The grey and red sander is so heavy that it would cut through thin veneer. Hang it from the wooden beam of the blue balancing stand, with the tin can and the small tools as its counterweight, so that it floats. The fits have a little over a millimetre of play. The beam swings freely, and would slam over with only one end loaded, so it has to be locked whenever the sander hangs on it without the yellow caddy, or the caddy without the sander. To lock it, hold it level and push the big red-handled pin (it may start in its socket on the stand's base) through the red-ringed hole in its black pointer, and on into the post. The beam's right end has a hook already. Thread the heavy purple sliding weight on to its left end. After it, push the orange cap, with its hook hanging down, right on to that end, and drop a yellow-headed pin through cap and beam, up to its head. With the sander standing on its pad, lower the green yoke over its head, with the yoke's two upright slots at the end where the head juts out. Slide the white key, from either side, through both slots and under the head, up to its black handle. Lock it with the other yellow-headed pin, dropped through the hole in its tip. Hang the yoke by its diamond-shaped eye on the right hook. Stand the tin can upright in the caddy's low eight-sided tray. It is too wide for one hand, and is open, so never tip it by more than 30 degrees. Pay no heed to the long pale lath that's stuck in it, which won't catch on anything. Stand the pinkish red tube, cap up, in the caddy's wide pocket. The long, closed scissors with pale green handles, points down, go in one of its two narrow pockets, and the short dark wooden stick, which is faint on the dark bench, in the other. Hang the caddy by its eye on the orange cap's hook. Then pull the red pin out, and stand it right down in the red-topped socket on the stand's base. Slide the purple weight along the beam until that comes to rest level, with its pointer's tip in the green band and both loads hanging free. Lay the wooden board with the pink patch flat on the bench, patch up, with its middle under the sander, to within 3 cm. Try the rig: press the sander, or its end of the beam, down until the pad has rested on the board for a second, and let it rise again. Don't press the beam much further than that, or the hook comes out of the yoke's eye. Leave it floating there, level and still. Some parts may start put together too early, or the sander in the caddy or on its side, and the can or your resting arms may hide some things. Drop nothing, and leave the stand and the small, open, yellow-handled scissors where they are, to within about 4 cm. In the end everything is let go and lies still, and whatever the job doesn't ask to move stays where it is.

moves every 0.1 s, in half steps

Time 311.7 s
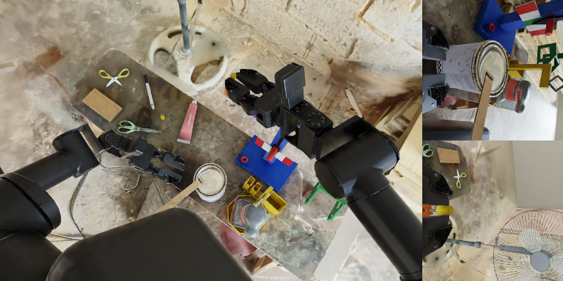C569 R514647350443533575580501560014e585612224 L477722308581554478474500403019e390635267

L500502496
L500502496
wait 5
R500506500497498499490
R500512500496498497490
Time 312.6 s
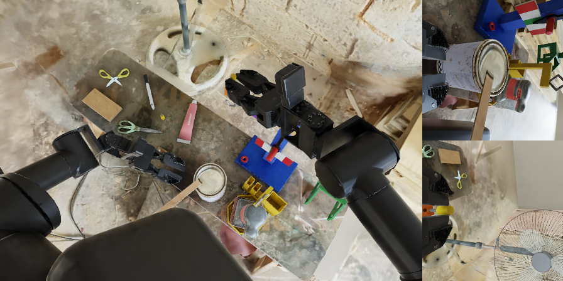C569 R514648350443534575580501560014e584612224 L477722307581554478474500403019e390635266

R500512500
R497510499
R498510501
R497512499
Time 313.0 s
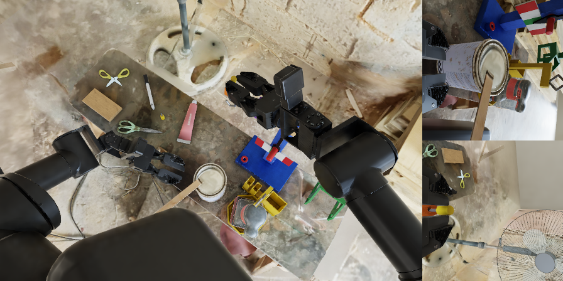C569 R514650350443535575580501561014e584612225 L477722307581554478474500403019e390635266

R497512499
R497512499
R498512501
R498514501
